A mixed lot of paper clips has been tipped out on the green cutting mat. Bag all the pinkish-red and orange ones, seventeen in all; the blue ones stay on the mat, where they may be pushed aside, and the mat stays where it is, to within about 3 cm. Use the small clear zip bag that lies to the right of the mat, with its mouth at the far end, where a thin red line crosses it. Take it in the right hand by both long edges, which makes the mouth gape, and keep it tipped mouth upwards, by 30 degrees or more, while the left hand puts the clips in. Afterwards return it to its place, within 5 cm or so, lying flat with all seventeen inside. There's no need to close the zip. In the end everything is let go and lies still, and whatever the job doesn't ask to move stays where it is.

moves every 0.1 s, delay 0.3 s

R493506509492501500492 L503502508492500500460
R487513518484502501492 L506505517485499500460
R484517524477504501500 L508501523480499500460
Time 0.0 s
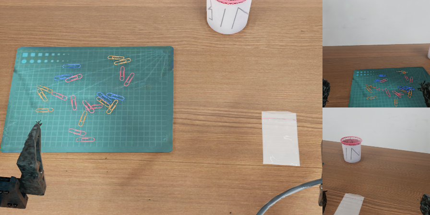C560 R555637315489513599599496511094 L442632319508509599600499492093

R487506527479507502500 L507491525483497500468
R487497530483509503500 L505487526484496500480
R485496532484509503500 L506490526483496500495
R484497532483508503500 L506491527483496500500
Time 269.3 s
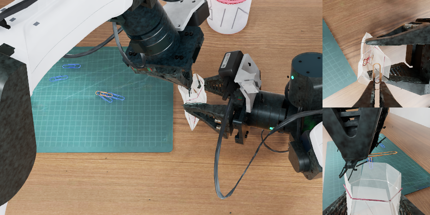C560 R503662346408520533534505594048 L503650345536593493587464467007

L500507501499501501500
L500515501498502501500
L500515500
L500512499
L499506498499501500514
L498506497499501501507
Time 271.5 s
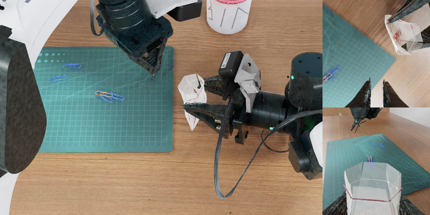C560 R503662346408520533534505594048 L489647350521597488558477422014

L457527503504527508500
L460527503504527508500
L469528500503527509500
L476527500504528509500
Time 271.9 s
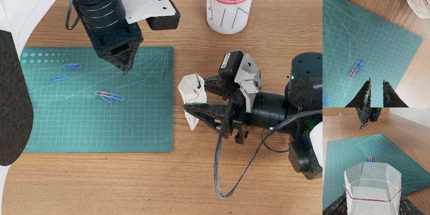C560 R503662346408520533534505594048 L478651353515599491537486408014

L483528499503526508500
L486527497501523508500
L488524496500519507500
L489519495499513506500
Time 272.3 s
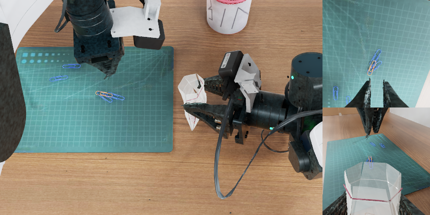C560 R503662346408520533534505594048 L472659356508600496514495401014

L490518494499511506500
L491517494499510505500
L492517493498510505500
L493517493498510505500
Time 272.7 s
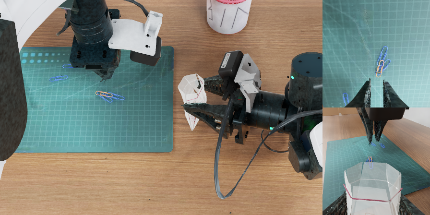C560 R503662346408520533534505594048 L470663357504600499498499400014

L494518493499510505500
L494518492498510505500
L494515491497508505500
L494511492497506504500
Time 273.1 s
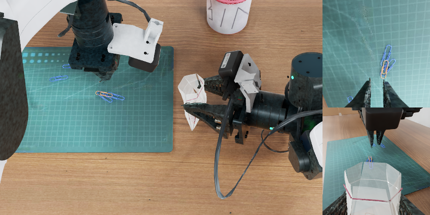C560 R503662346408520533534505594048 L469666358502600501490501401014

L494510492498504503500
L494509492498503503500
L494508491497502503500
L494507492497502503500
